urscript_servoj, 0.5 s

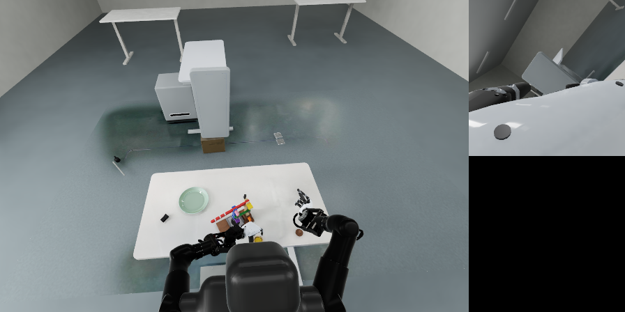R joints 103 -32 -61 89 106 -9 35, 539 -353 211, 99 5 14, 14 -58 -80, 37, tips -27 114 187, -32 173 207, -38 125 157, -59 130 148, -79 136 140. L joints -51 -1 -10 -70 98 -12 17, 332 -97 44, -37 -39 -85, 78 -62 -6, 63, tips 9 102 196, 9 197 200, 23 127 151, 45 133 146, 66 138 140. Camera -45 34 1238, 65 -2 -76, -5 -100 -2
servoj([1.7963, -0.5599, -1.0684, 1.5578, 1.8484, -0.1542, 0.6178]) # right
rq_move(156) # right
set_thumb([-0.027, 0.114, 0.187]) # right
set_index([-0.032, 0.173, 0.207]) # right
set_middle([-0.038, 0.125, 0.157]) # right
set_ring([-0.059, 0.130, 0.148]) # right
set_little([-0.079, 0.136, 0.140]) # right
servoj([-0.8964, -0.0183, -0.1813, -1.2267, 1.7131, -0.2068, 0.3034]) # left
rq_move(81) # left
set_thumb([0.009, 0.102, 0.196]) # left
set_index([0.009, 0.197, 0.200]) # left
set_middle([0.023, 0.127, 0.151]) # left
set_ring([0.045, 0.133, 0.146]) # left
set_little([0.066, 0.138, 0.140]) # left

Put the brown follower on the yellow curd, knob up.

rq_move(141) # right
servoj([-0.9108, 0.0040, -0.1922, -1.2532, 1.6982, -0.2238, 0.3085]) # left
rq_move(66) # left
set_thumb([0.009, 0.103, 0.196]) # left
set_index([0.009, 0.196, 0.201]) # left
